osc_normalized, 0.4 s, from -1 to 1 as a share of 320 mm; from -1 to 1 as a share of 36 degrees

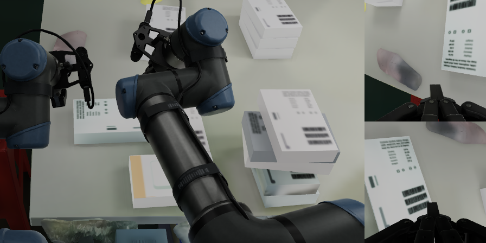R 939 -96 160, 49 32 -81, 87 -27 41, 0. L 931 97 145, 66 -15 -73, -75 -15 -64, 1. Camera 6 0 924, 71 -15 -69, -11 -99 11

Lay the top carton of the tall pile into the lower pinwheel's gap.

[0.001, 0.000, 0.060, 0.000, 0.000, 0.000, 1.00, 0.000, 0.000, 0.075, 0.000, 0.000, 0.000, 0.99]
